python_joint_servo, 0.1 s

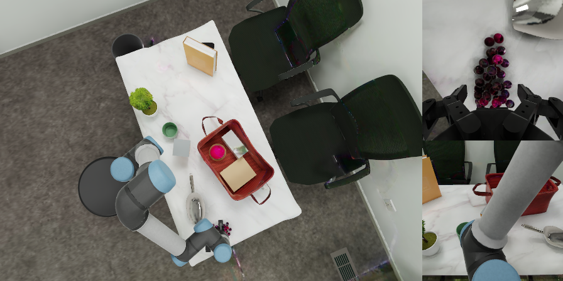R joints -255 -65 106 -127 -87 -231, 288 -501 42, 4 8 -100, 40 91 9, 85. Camera 383 -184 1508, 5 10 -99, 90 -43 0
arm.servo_j([-4.451, -1.129, 1.852, -2.223, -1.513, -4.035])
arm.gripper.move(0.085)

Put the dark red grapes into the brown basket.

arm.servo_j([-4.449, -1.095, 1.868, -2.269, -1.511, -4.034])
